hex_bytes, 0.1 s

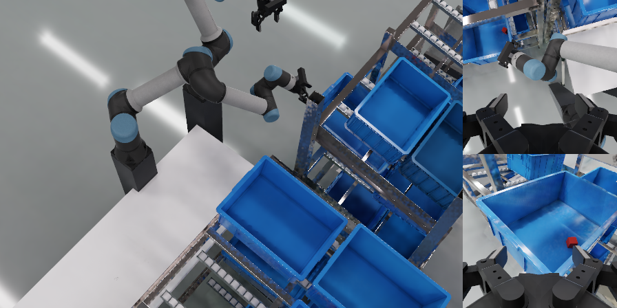R 395 2315 1677, 73 68 7, 9 0 -100, 85. L 153 1822 1676, 10 98 -14, -81 0 -59, 85. Camera 2572, 0 87 50, 100 0 0

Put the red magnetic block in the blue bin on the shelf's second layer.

800800800800800800000800800800800800800002
